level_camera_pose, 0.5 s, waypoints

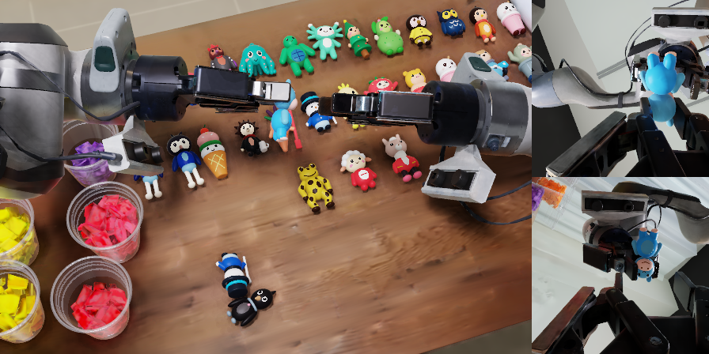R 76 657 465, -98 -19 -4, 18 -84 -52, 55. L 17 642 469, 99 -9 -12, 13 89 44, 26. Camera 864, 0 87 49, 100 0 0
R519664366402481496518416448055 L504660367599491488513589544026

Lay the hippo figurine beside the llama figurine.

R518664364402482495518415451055 L504658372598483491519583552000
